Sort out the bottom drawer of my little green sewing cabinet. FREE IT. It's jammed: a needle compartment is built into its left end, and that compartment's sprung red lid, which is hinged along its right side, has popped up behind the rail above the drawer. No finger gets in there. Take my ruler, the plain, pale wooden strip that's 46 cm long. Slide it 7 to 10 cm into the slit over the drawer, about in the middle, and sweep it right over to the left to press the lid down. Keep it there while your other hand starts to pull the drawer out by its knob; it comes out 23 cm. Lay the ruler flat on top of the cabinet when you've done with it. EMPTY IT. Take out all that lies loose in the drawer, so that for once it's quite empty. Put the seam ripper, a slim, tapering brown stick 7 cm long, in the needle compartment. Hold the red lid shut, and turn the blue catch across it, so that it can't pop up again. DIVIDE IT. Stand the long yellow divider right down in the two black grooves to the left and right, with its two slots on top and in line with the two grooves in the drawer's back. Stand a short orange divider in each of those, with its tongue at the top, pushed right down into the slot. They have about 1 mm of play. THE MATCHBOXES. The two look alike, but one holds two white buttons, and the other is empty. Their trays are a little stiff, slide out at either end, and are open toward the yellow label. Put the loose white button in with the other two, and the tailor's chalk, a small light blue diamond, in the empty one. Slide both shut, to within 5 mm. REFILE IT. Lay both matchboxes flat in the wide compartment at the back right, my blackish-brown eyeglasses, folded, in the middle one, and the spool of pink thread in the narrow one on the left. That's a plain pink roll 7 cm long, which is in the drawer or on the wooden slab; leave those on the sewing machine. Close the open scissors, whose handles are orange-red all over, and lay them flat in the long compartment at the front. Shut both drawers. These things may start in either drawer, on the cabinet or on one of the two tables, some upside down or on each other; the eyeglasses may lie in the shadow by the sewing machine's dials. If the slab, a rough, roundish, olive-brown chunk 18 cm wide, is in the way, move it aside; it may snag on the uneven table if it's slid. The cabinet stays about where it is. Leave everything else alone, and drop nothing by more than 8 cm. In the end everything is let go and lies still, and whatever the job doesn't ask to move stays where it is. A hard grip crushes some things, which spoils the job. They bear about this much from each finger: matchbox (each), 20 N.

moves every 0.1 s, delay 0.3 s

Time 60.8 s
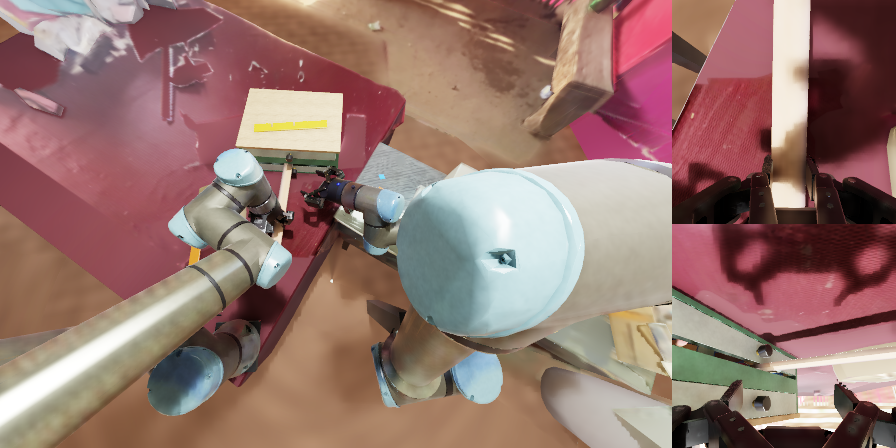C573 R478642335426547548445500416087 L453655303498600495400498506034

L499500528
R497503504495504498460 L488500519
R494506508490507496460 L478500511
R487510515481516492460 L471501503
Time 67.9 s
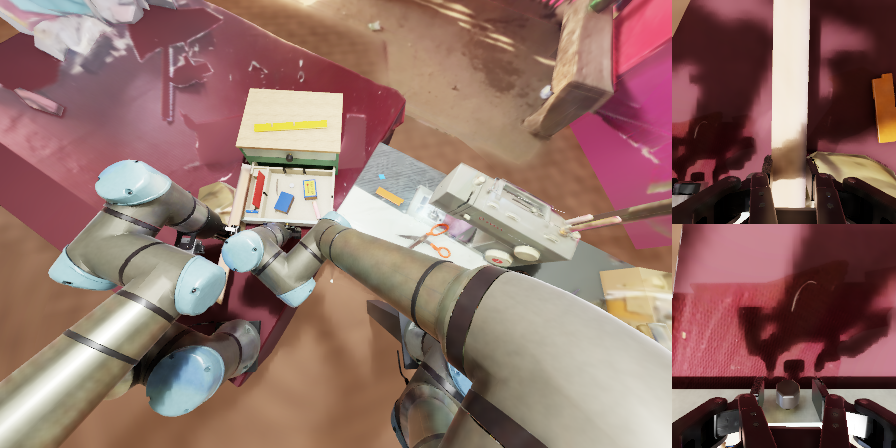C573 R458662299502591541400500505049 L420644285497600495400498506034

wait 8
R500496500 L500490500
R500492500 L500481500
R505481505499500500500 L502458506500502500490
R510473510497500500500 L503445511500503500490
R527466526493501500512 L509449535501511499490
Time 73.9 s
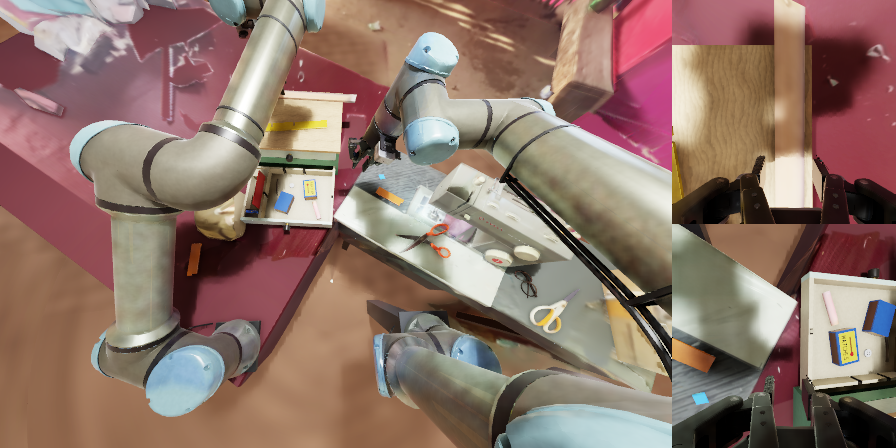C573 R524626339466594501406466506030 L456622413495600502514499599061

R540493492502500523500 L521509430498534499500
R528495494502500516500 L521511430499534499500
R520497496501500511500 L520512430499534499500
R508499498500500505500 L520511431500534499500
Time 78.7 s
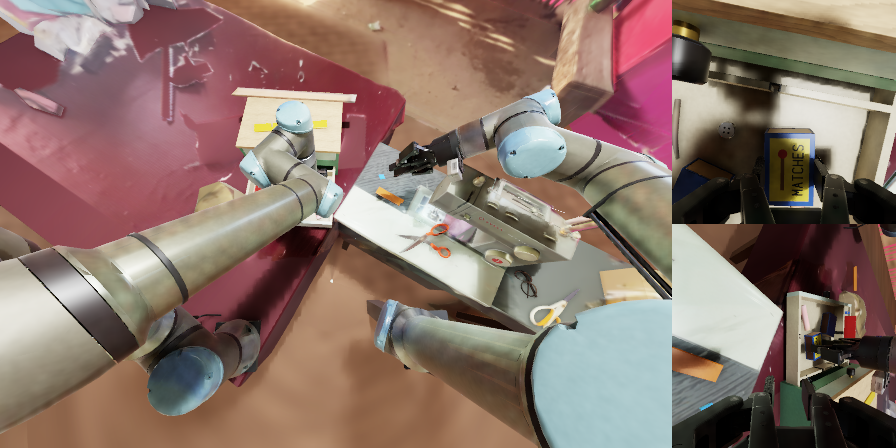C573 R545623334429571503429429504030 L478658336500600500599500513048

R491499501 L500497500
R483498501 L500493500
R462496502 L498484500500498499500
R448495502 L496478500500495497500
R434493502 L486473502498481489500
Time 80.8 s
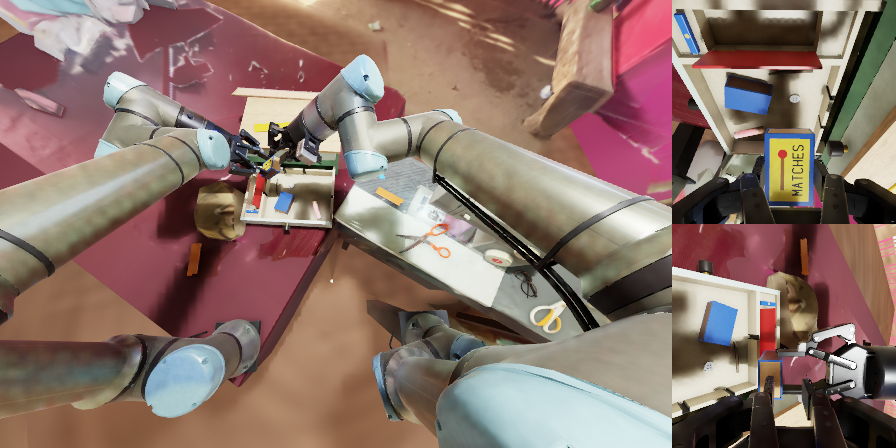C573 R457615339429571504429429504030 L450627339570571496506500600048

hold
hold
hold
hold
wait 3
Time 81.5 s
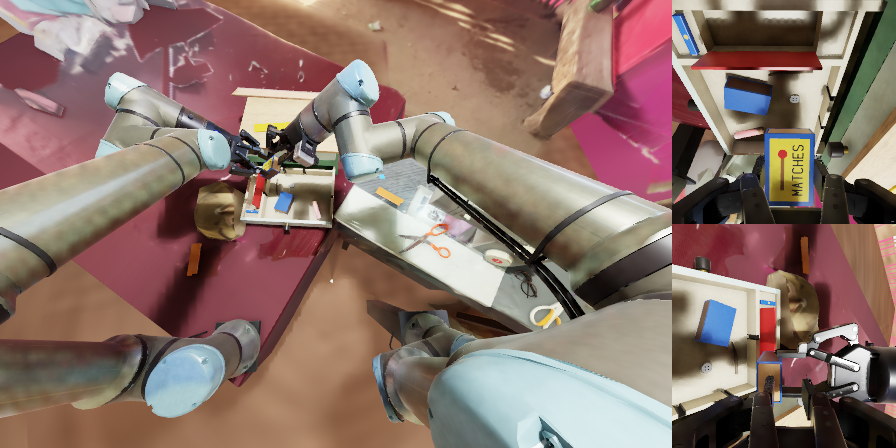C573 R456616339429571503429429504030 L450628340570571496506500600048

hold
R497503500
R493506500
R490509500
R489510500
R489510501500500499500
R489510501
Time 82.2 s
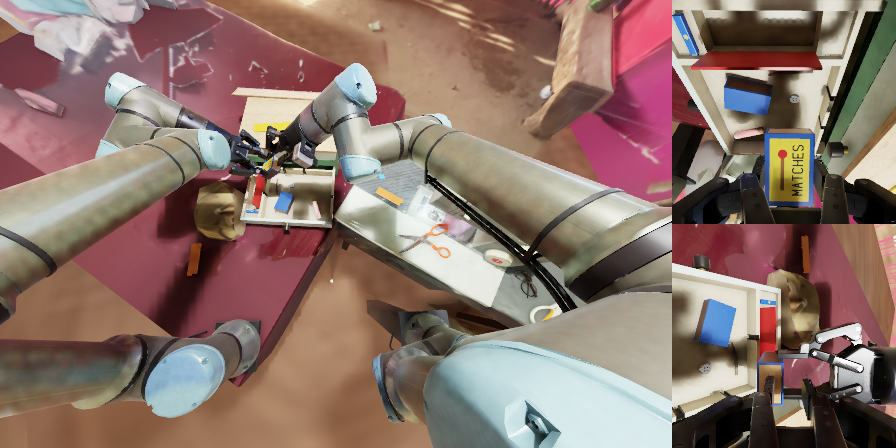C573 R454619339429571503429429505030 L450628340570571496506500600048

R489509501
R489509500
R489508500
R490508500500500499500
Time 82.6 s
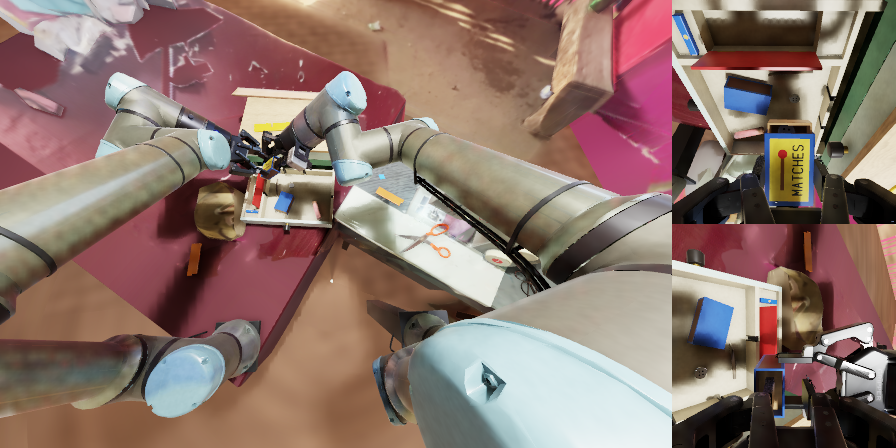C573 R451623340430571503429430505030 L450628340570571496506500600048

R494504501
R497501501
R506492500
R512486499
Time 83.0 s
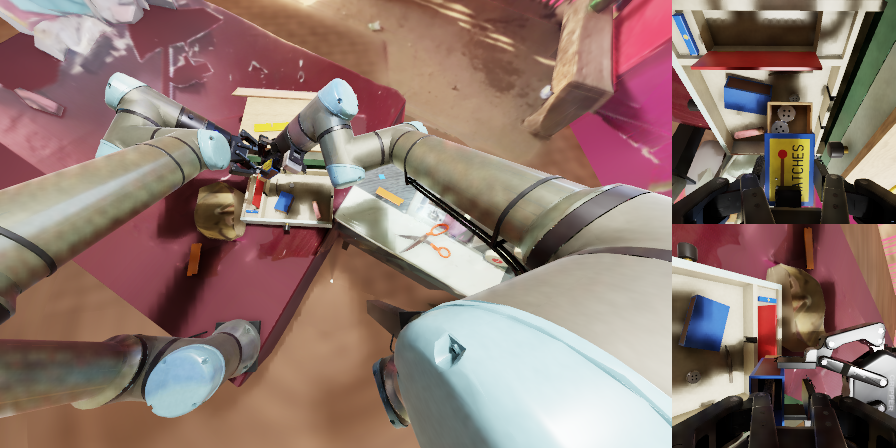C573 R448626340431572503428431505030 L450628340570571496506500600048

R521477499
R524473498
R522475499
R516480499
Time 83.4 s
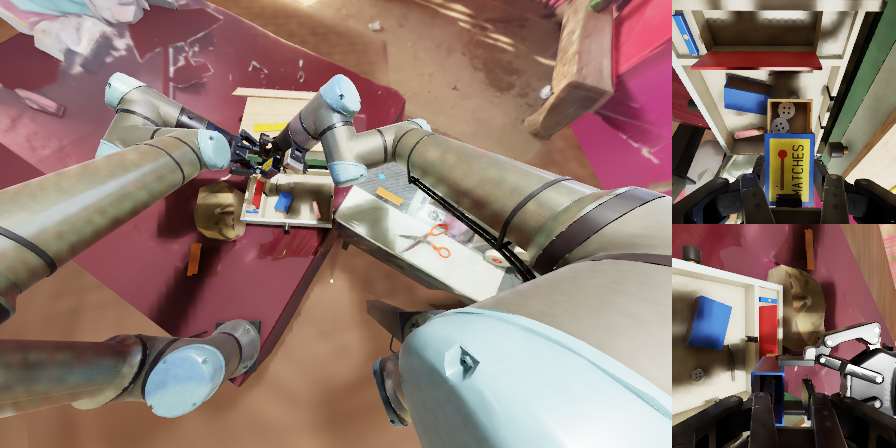C573 R450623340431572503428431505030 L450628340570571496506500600048

R508490499
R503494499
R500498499
R500498500
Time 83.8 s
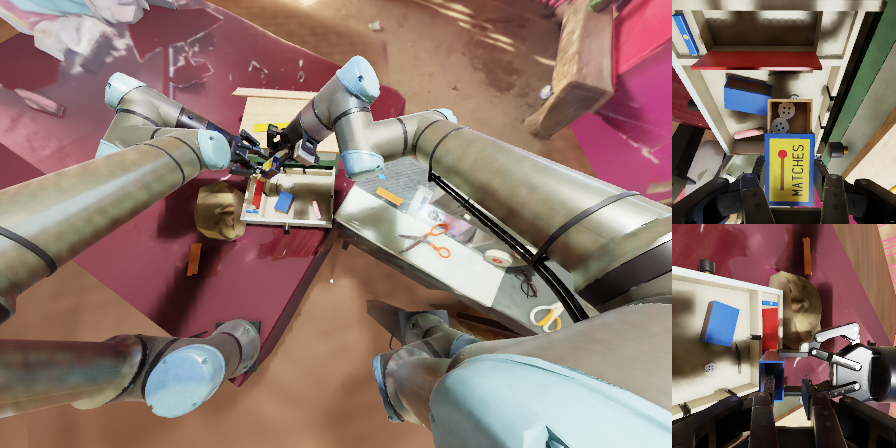C573 R458615339431572503428431505030 L450628340570571496506500600048

R500498500
R500498500
hold
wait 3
R510501500 L500490500
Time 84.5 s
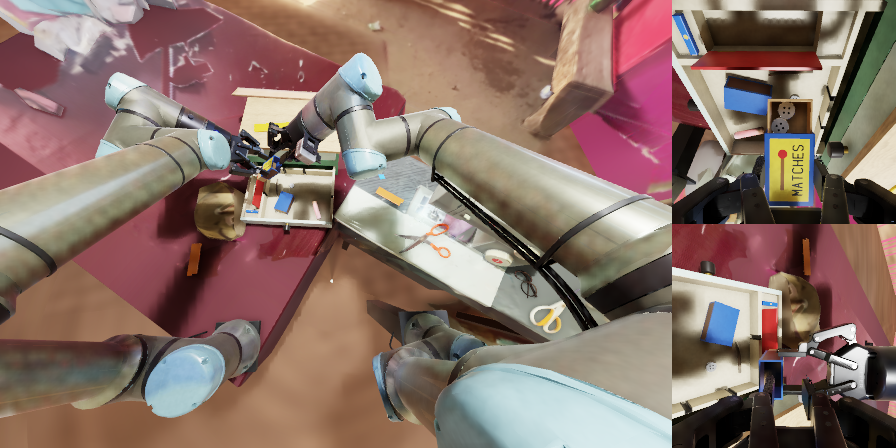C573 R458615339431572503428431505030 L450628340570571496506500600048

R520502499 L500479500
R544505497 L504457506500500502500
R559506496 L508444512500500505500
R573508496 L522455534501500513500
R574508496 L533476550501500519500
R575509496 L542500562501499523500
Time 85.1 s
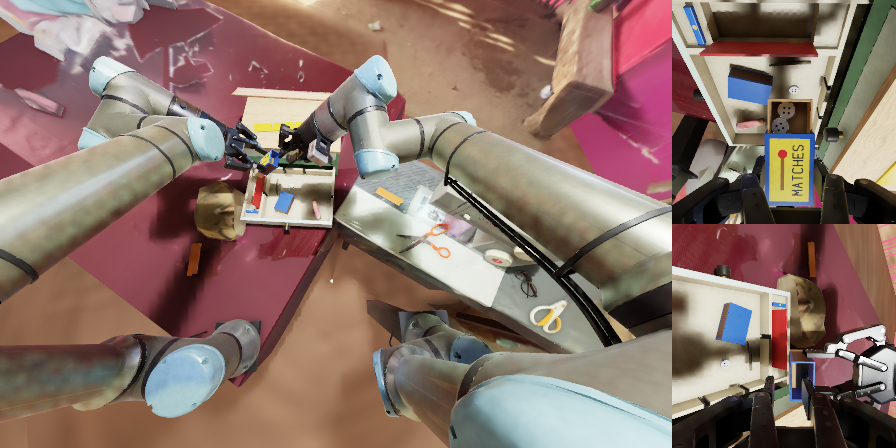C573 R471616338431572503428431505030 L451615341569573496506500600048

R575508496501500501500 L542507562501499523500
R575508495 L542513562501500523500
R576508495 L541512562501500523500
R576509495 L541513562501500524500
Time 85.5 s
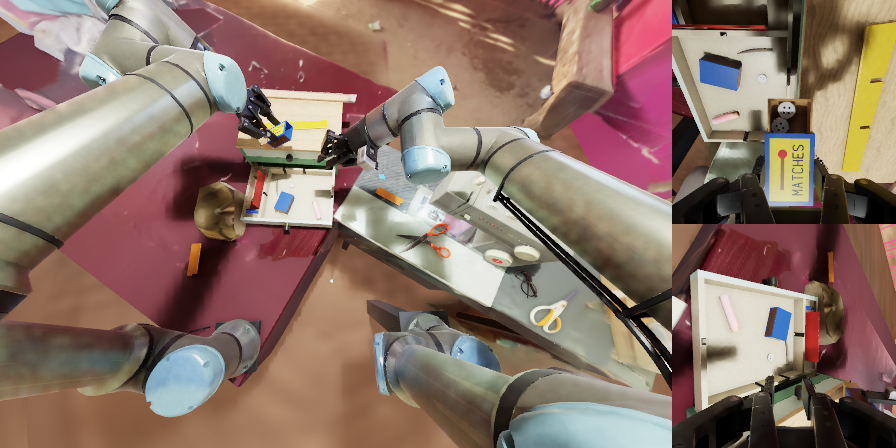C573 R499619337430572503428430504030 L464611361547588497505500600048

R576509496 L541512562502500524500
R568508496 L539513559502500522500
R561507497 L536516555501500521500
R542505498 L525519537500500514500
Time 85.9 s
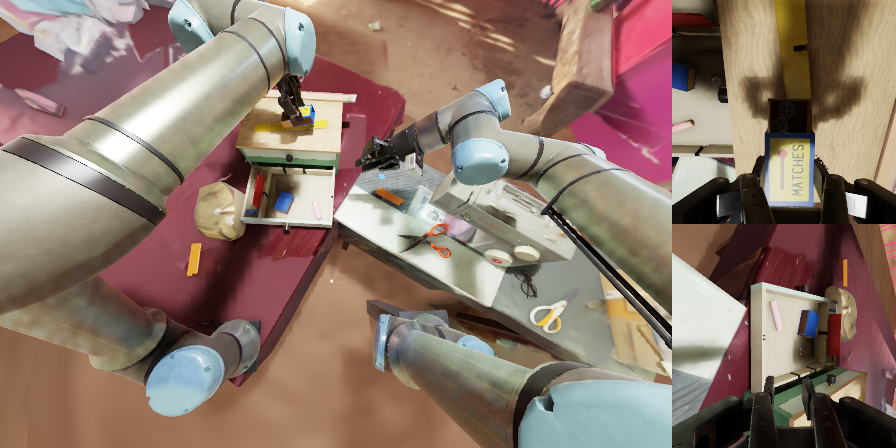C573 R526621335430571504429430504030 L479615384519598499505500600048

R529504499 L516522522500500509500
R512503499 L505520506
R506502500 L503515504
L500508500500500500514
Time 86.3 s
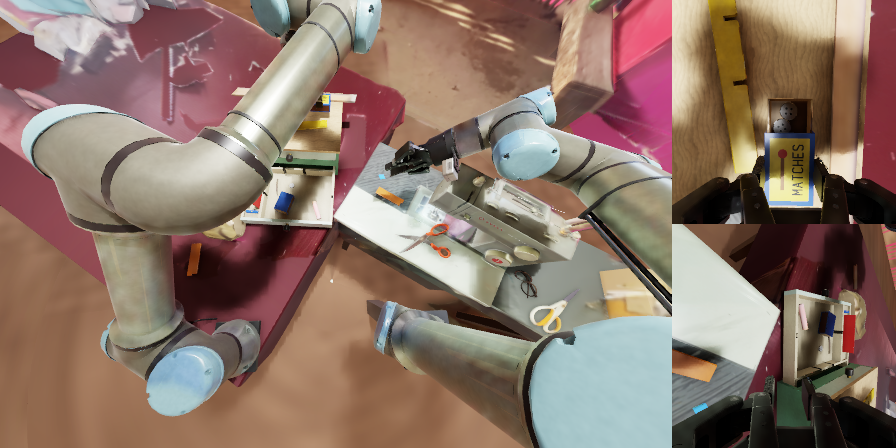C573 R544623334430571504429430504030 L489622399499600500505500600048

L500503500500500500514
L499501499500500500514
hold
hold
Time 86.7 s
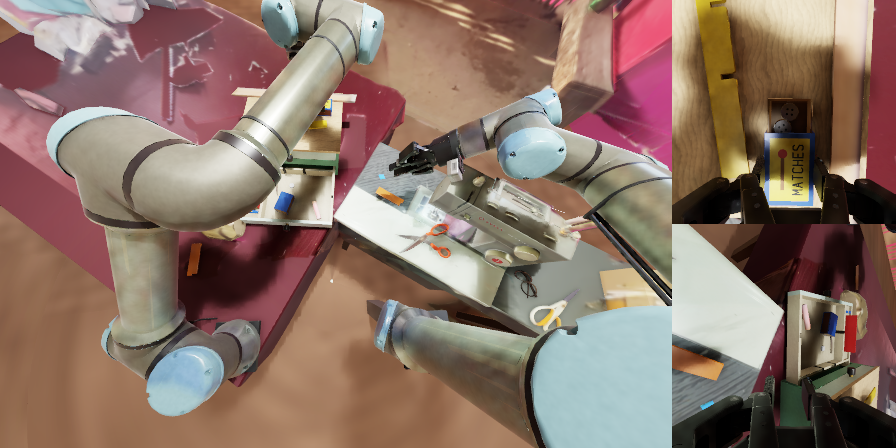C573 R545623335430571504429430504030 L490625400498600500505500600061

hold
hold
hold
hold
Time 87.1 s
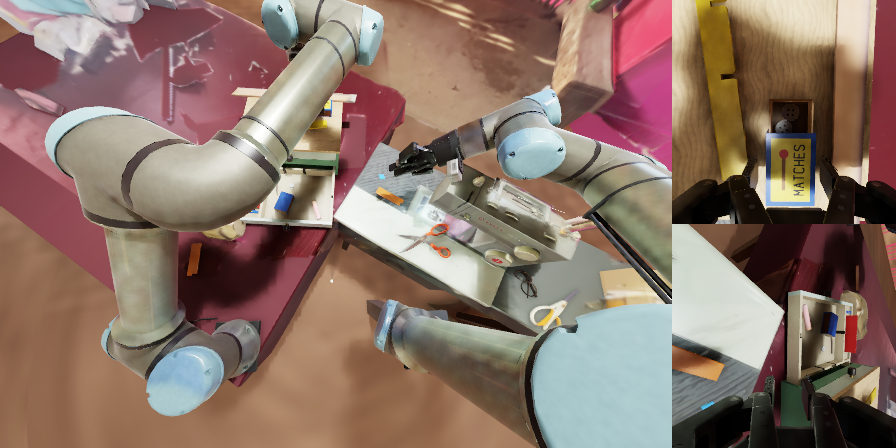C573 R545623334430571504429430504030 L490625400498600500505500600062

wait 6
L500497500
L500493500
L499486496501503500500
L497481492502506499500
L489487474508519498494
L482497458512530498494
L474507442517540500494
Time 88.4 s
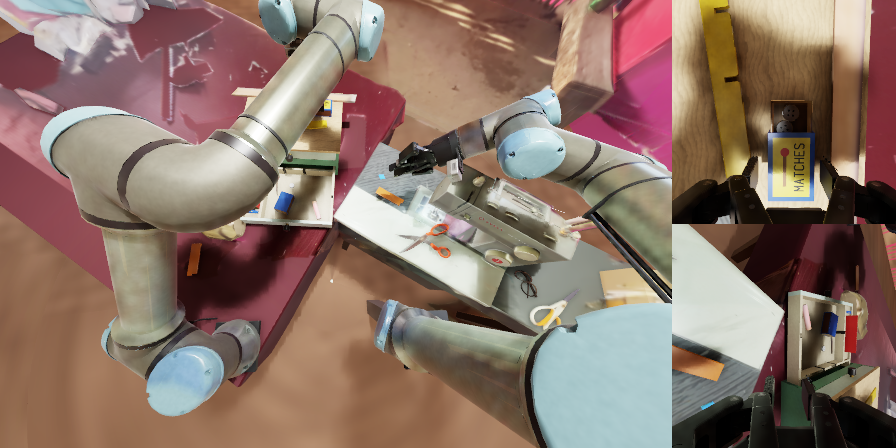C573 R545623334430571504429430504030 L489621399498600501508499600062

L474508440518541501500
L473512438520542503500
L473511439520542505500
L473511439521541508500
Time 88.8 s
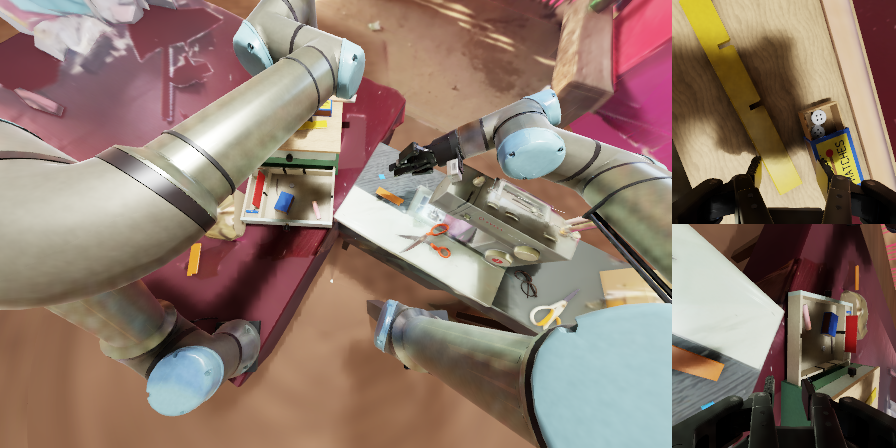C573 R545623334430571504429430504030 L481622381504598519549481585056

L473512438522540510500
L473512438523538512500
L473512438523538514500
L474514440524536517500
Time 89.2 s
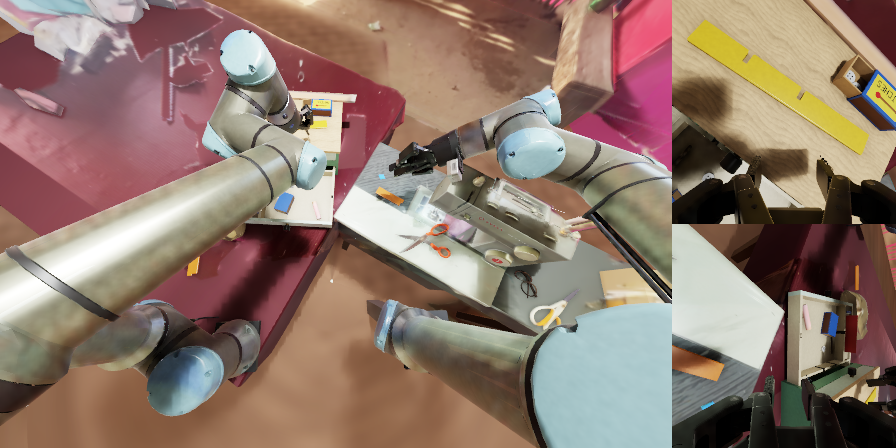C573 R545623334430571504429430504030 L471626358512591541586470542056

L474518440524534518500
L477531448522528517500
L480541456518523515500
L490550476510513509500
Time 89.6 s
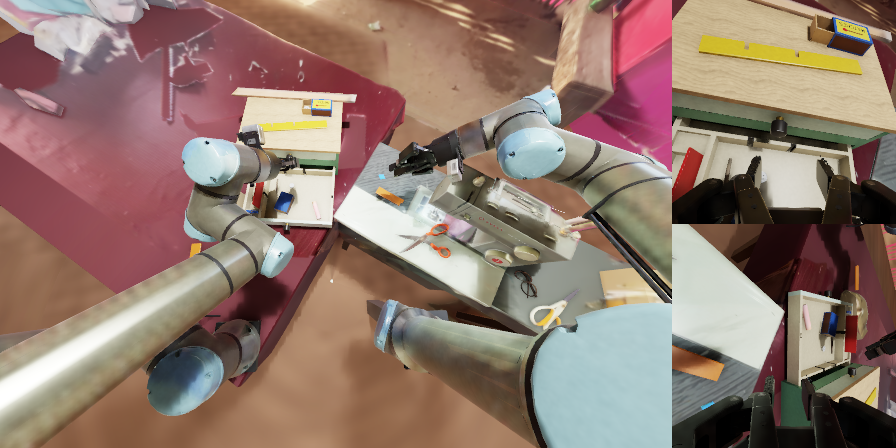C573 R545623334430571504429430504030 L462630339518580557598481496056

L496550489504506504500
L501538500
L500526499
L501511500
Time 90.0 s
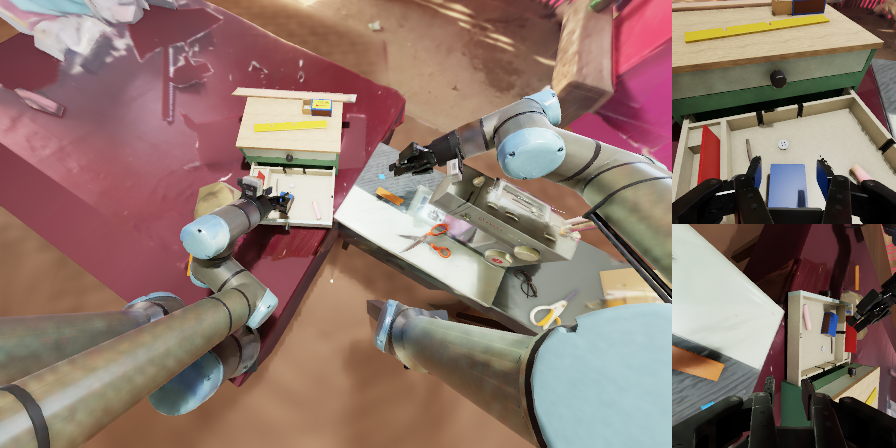C573 R545623334430571504429430504030 L456647325522570568595500469056

L500506500
hold
hold
hold
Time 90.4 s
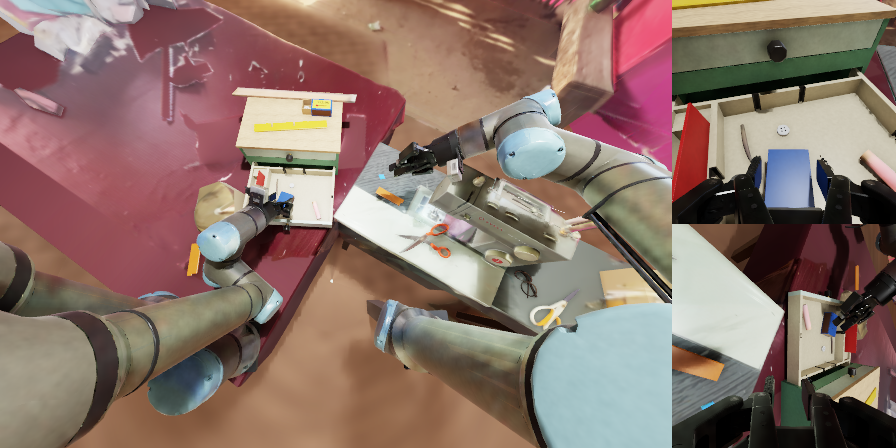C573 R545623334430571504429430504030 L456653325522570568595500469056

hold
L501506500
L501511500500499500500
L501515500
L501514500
L500513500
L500512500
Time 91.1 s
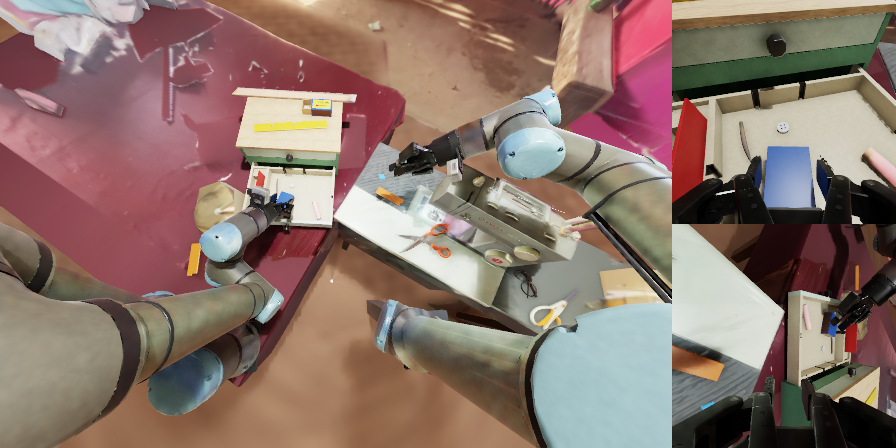C573 R545623334430571504429430504030 L456657325522570568595500469056

L500507500500500500492
L500503500500500500492
L500499500500500500493
hold
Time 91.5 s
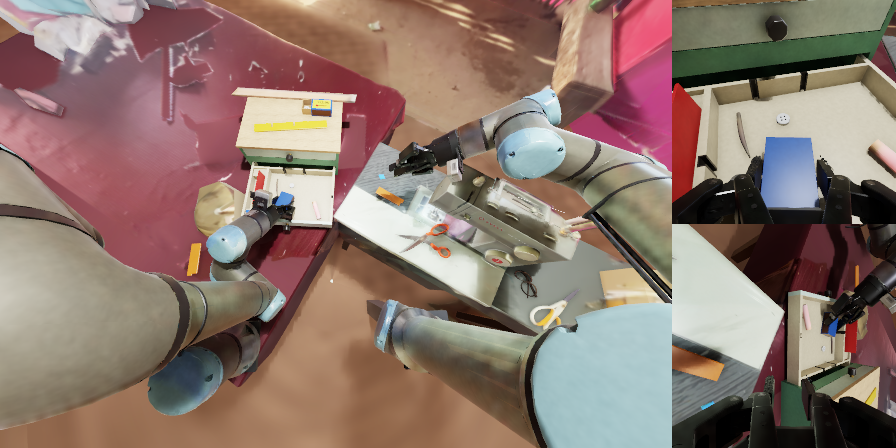C573 R545623334430571504429430504030 L456661325522570568595500469056

hold
hold
hold
hold
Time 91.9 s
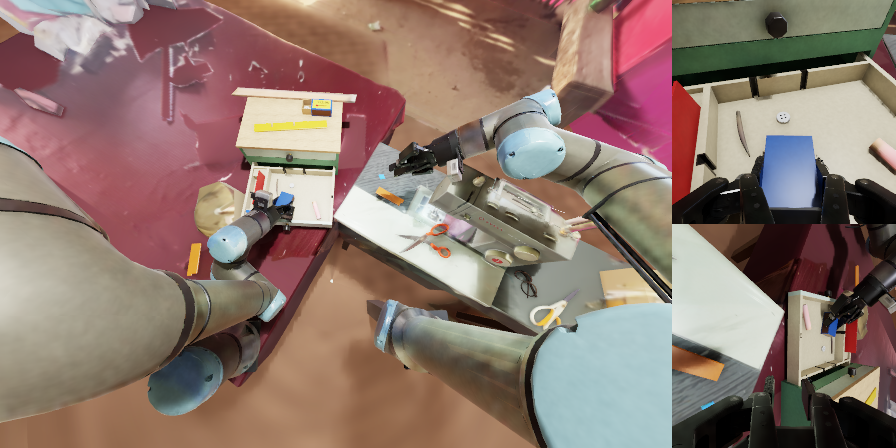C573 R545623334430571504429430504030 L456661325522571568595500469049

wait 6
L500498500
L500495500
L500496500
hold
hold
hold
hold
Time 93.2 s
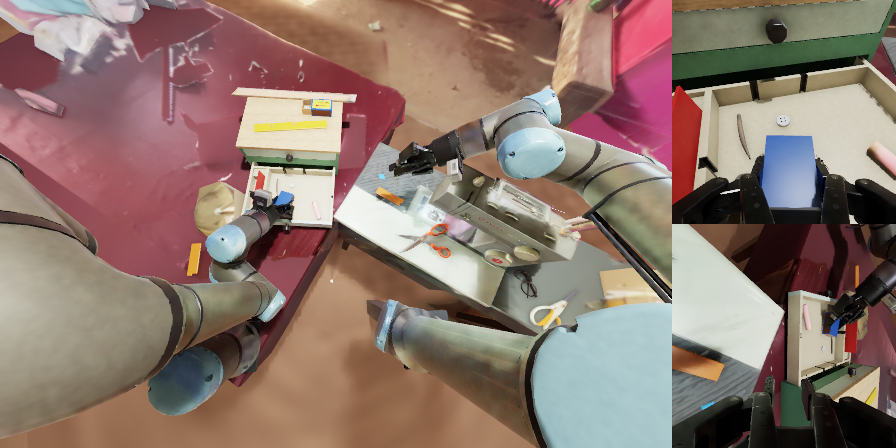C573 R545623334430571504429430504030 L456660325522570568595500469049

L500496500
L500492500
L500488500
L500488500
L500477500
L500467500
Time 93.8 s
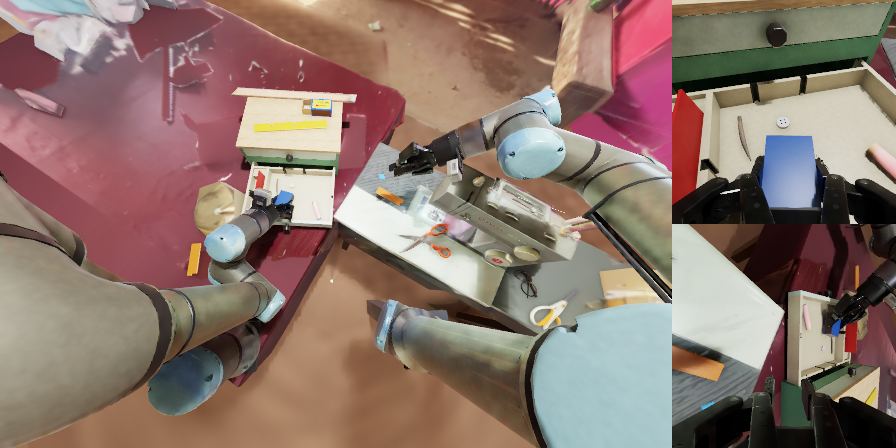C573 R545623334430571504429430504030 L456657325522570568595500469049

L500445504499499498500
L500433507497498496500
L496431525489490484500
L493441540481483474500
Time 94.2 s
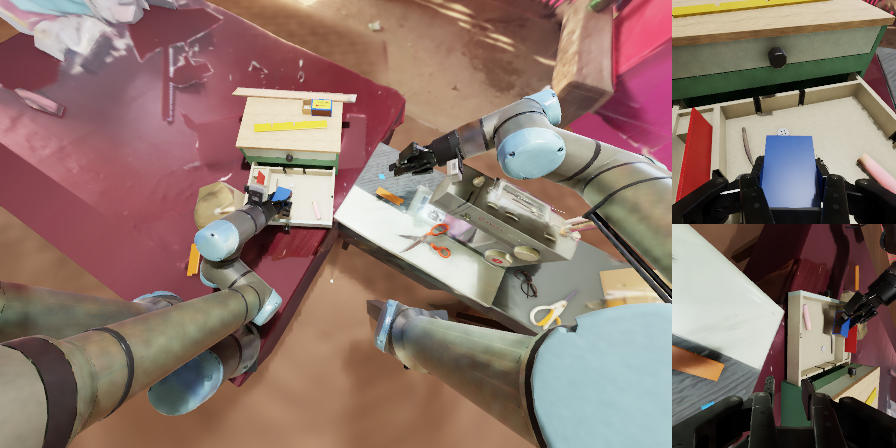C573 R545623334430571504429430504030 L456647325521571567595500469049

L488459556473475466500
L488470560469473465500
L487482563465470466500
L487483564464470467500
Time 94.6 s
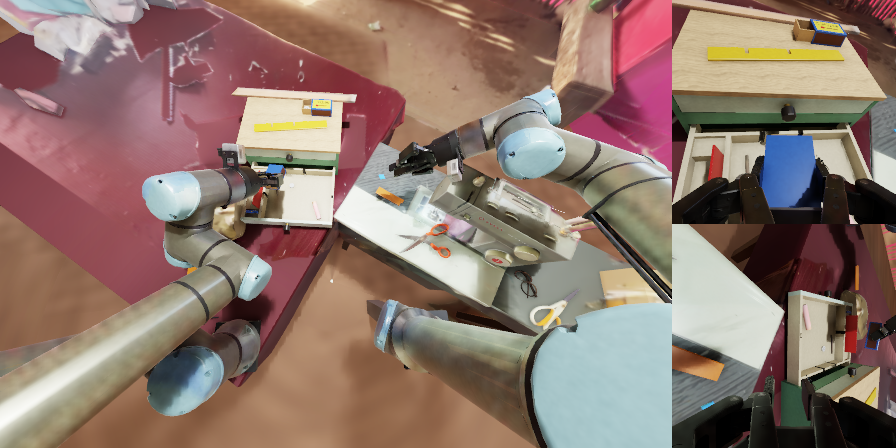C573 R545623335430571504429430504030 L454624337531577556595469490049

L487485563462470471500
L487485564460470472500
L488485563458470476500
L487487563456470478500
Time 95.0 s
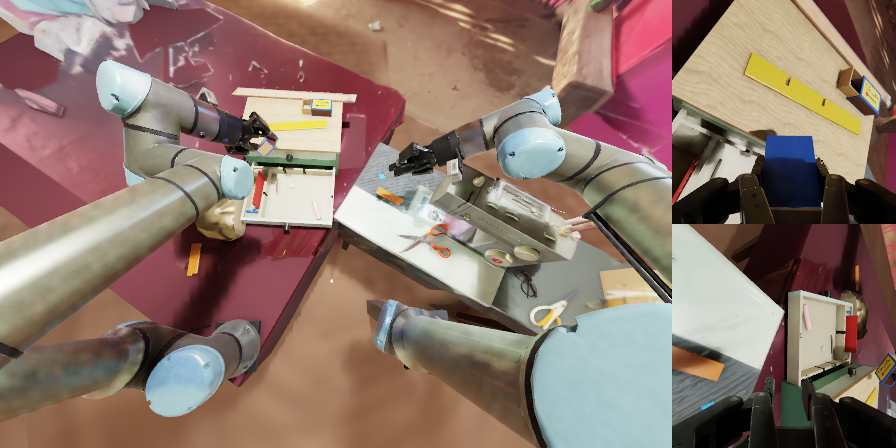C573 R545623335430571504429430504030 L449618361547581534568442544049

L488490561456472481500
L488493560455473483500
L491508546465480488500
L492521534474486493500
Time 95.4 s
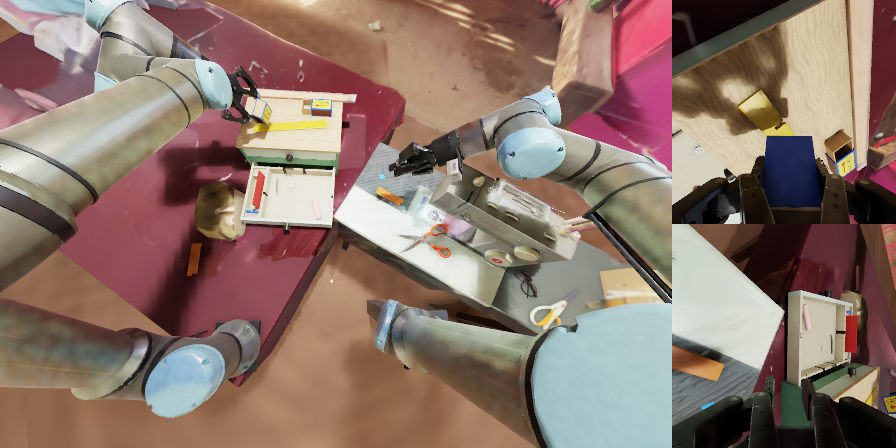C573 R545623335430571504429430504030 L445613384562578510527466590049

L496527515488493497500
L498523507495497499500
L500519500
L500515500
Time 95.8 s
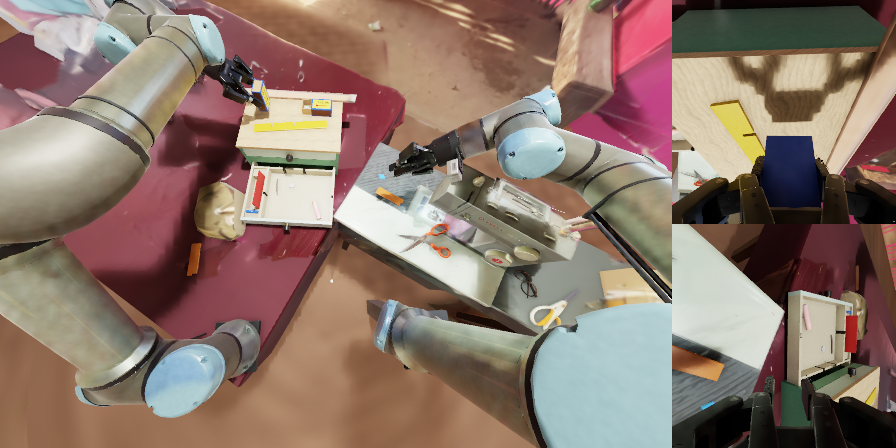C573 R545623335430571504429430504030 L442618398570571496505500600049

L500509500500500500513
L500504500500500500513
L500501500500500500512
hold
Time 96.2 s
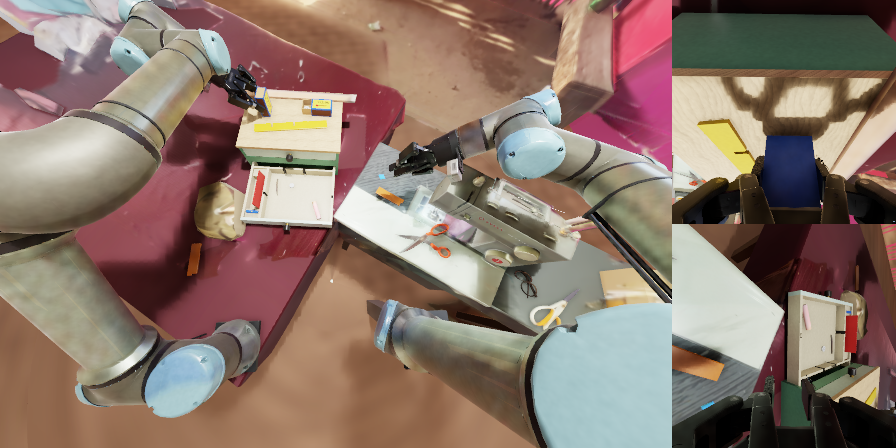C573 R545623335430571504429430504030 L442623398570571497505500600049

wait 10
L500500500500500507500
L500501500500500513500
L500499501501500522500
L499497501502500525500
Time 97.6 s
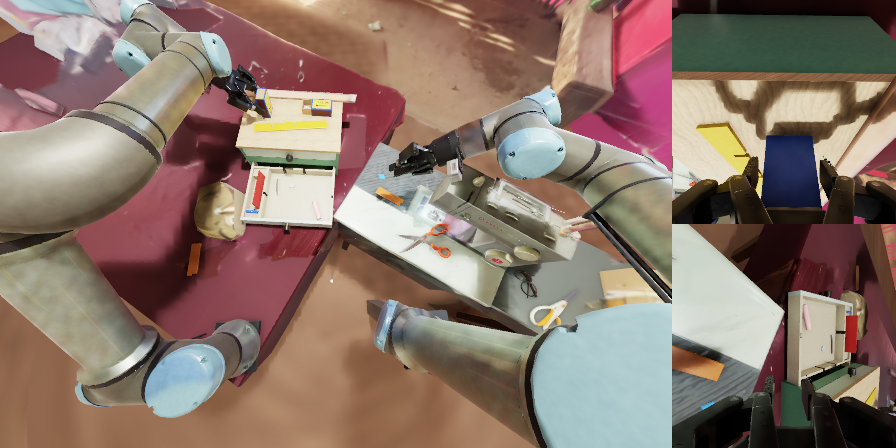C573 R545623335430571504429430504030 L442624398569572496505500600062

L499497501502500528500
L499497501502500528500
L499497501502500528500
L499496501502500528500
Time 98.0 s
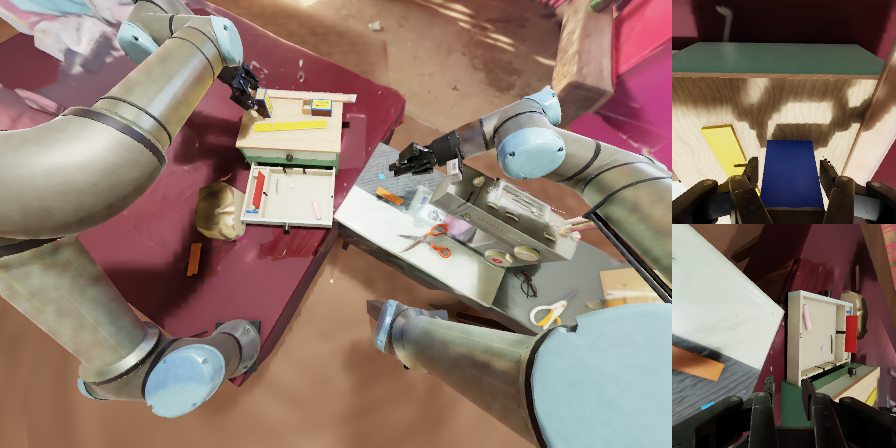C573 R545623335430571504429430504030 L441625398544590497505500600062

L499496500502500528500
L499496500502500528500
L499496500502500528500
L499496501501500528500
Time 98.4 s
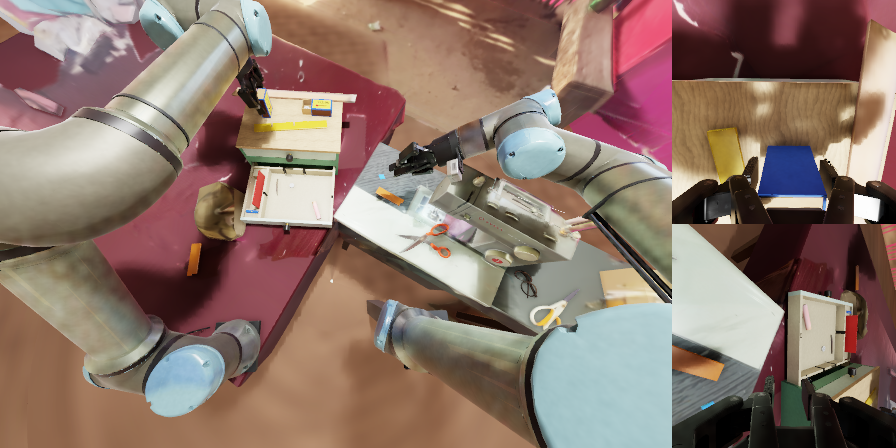C573 R545623335430571504429430504030 L441625398514599499505500600062

L499497501501500528500
L499498501501500528500
L499498501502500528500
L499498501502500528500
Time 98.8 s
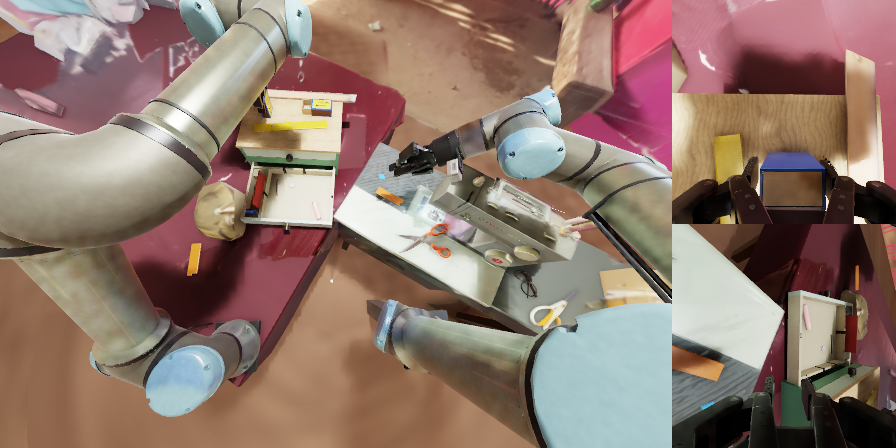C573 R545623335430571504429430504030 L440624398478598501505500600062

L499498500502500529500
L500497500502500529500
L500497501502500528500
L500497501501500528500
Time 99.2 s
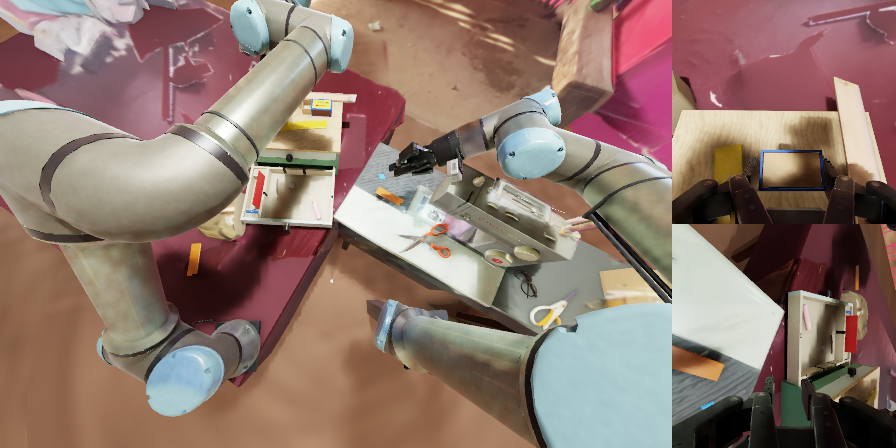C573 R545623335430571504429430504030 L439624398441581503505500600062

L500498501501500522500
L501498501501500517500
L501499501501500508500
L501499501500500504500
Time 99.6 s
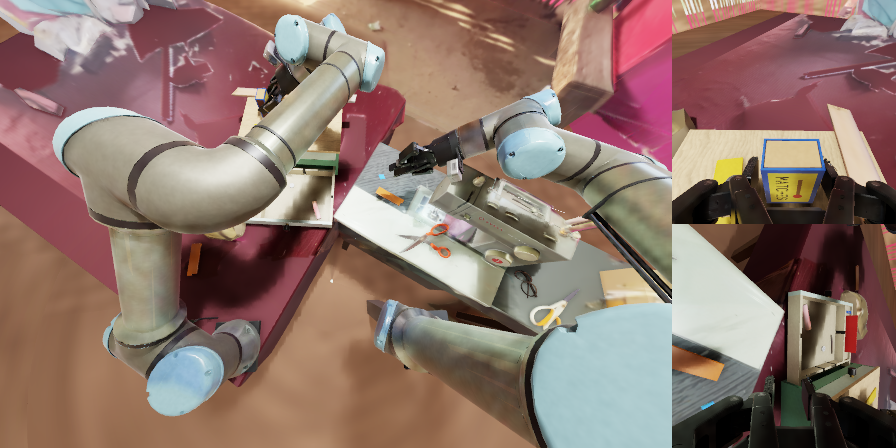C573 R545623335430571504429430504030 L439623398417556504505501600062

hold
hold
hold
hold
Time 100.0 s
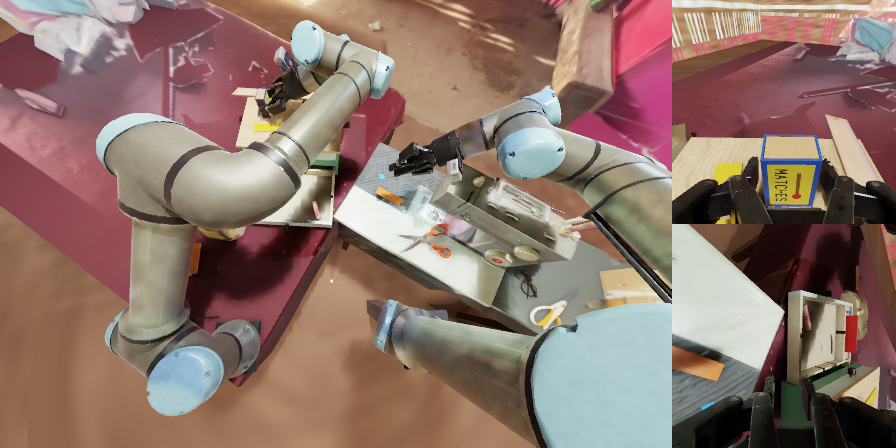C573 R545623335430571504429430504030 L439622398413550504505501600062

hold
L500499500
L500499500501500500487
L500499500501500500487
L500499500500500500487
hold
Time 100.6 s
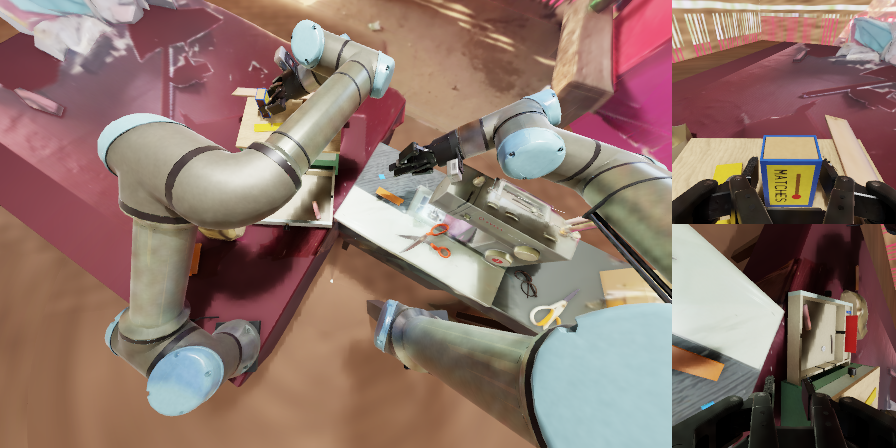C573 R545623335430571504429430504030 L439622398413549504505500600062

hold
hold
hold
hold
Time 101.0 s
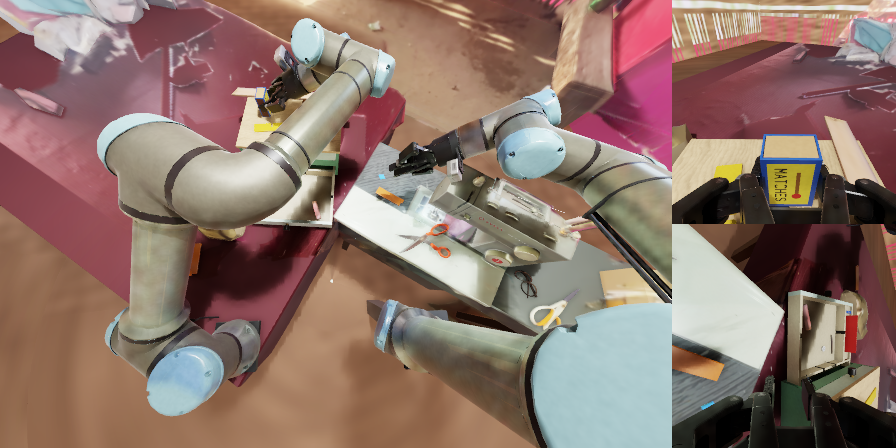C573 R545623335430571504429430504030 L439622398413550504505500600049

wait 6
L500498500
L500496500
L500496501
L501497501
hold
hold
hold
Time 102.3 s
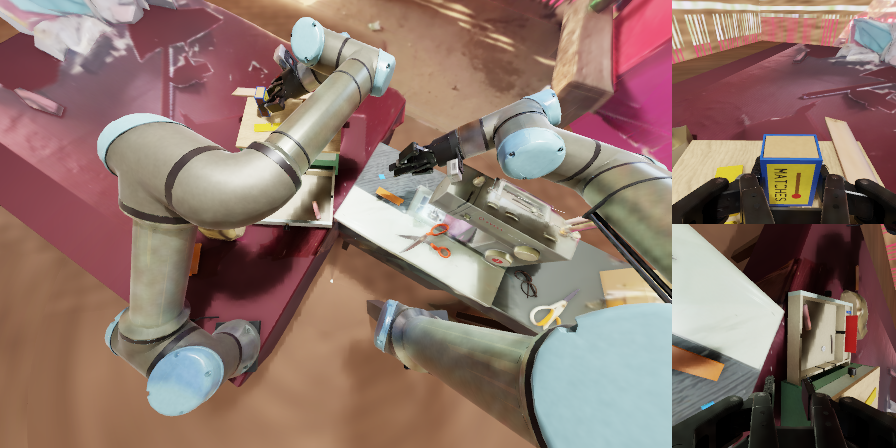C573 R545623335430571504429430504030 L439621398413549504505501600049

hold
L500495500
L500492500
L501486495500500495500
L502481490500500489500
L504486481500500480500
L504494475499500474500
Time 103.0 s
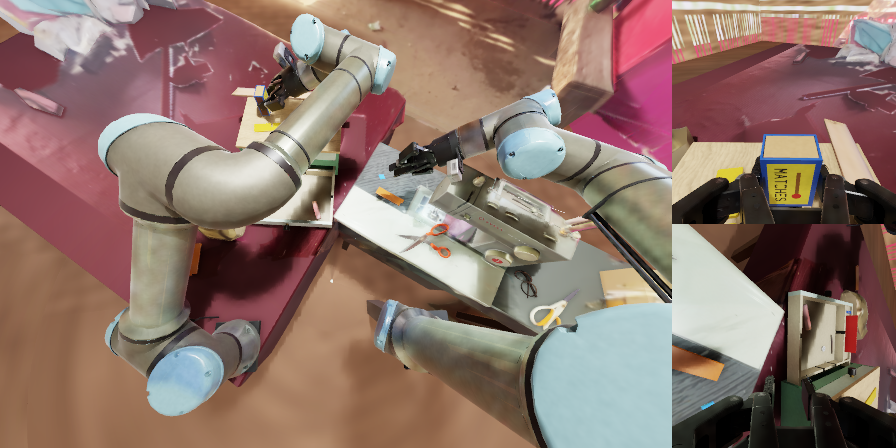C573 R545623335430571504429430504030 L439619398414550504505501600049

L505501471499500470500
L505502471499500470500
L506503472499500470500
L506503472498500470500
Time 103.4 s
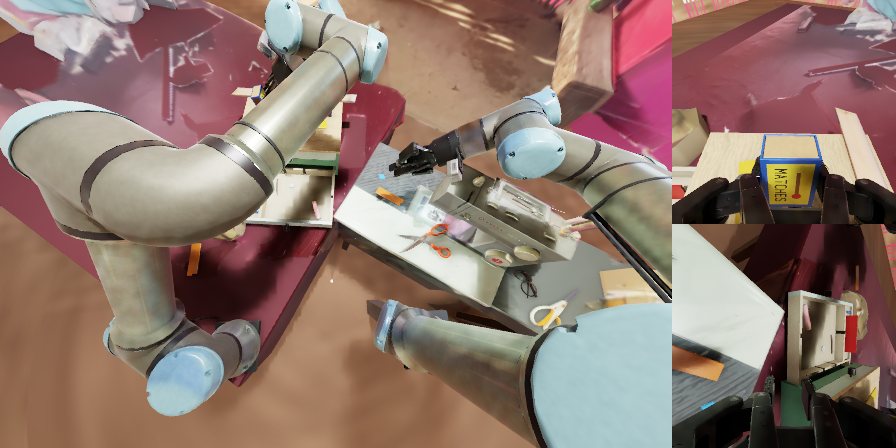C573 R545623335430571504429430504030 L441616390432574503505500600049

L506503472498500470500
L506504471499500470500
L506504471499500470500
L506503472499500470500
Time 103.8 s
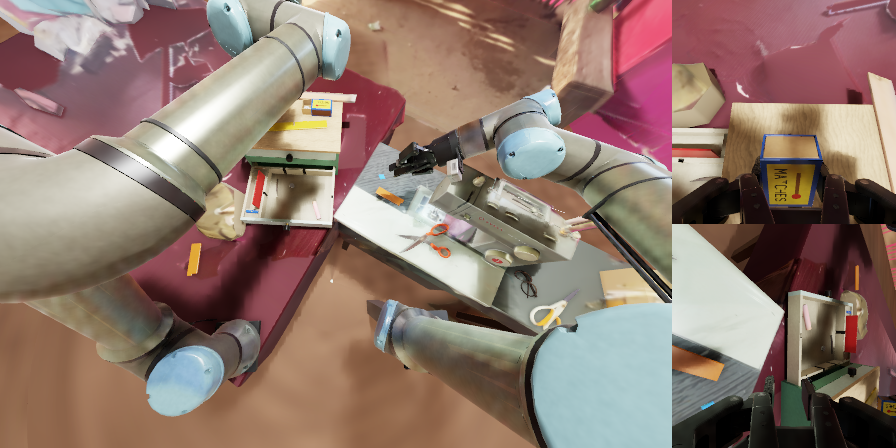C573 R545623335430571504429430504030 L444618379465594501505501600049

R490499500500500501500 L506503472499500470500
R480498500 L506503472499500470500
R456495501500499503500 L506503471499500470500
R440492503500499504500 L506503472499500470500
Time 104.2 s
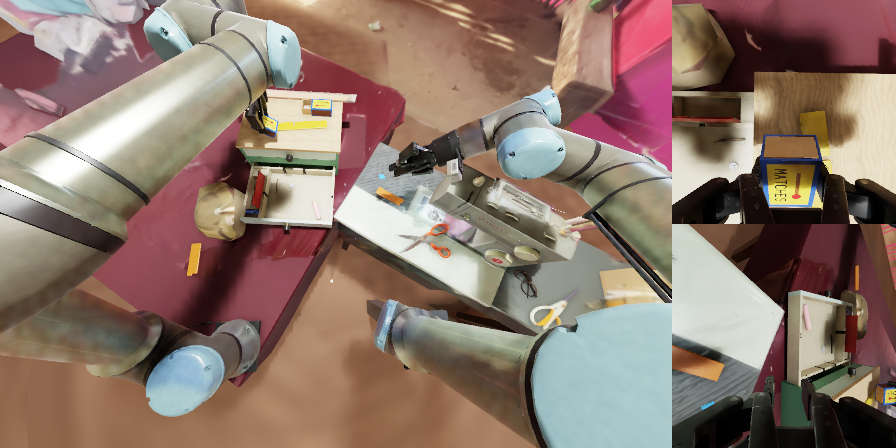C573 R545623335430571504429430504030 L446620369503600499505501600049

R426491503500500505500 L506503471499500470500
R425492503500500504500 L506503472499500470500
R424492502500500504500 L506503472499500470500
R424492503500500504500 L505503472499500470500
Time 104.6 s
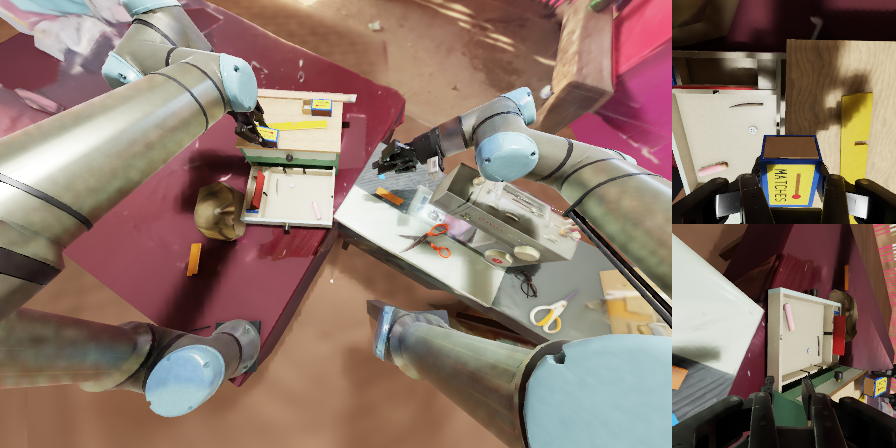C573 R525621336427568504432427504030 L449622359540591497505501600049

R424491503500500504500 L505503471499500470500
R424491503500500504500 L505506471499500471500
R424491503500500504500 L505509472499500471500
R424492504500500504500 L505512473499500472500
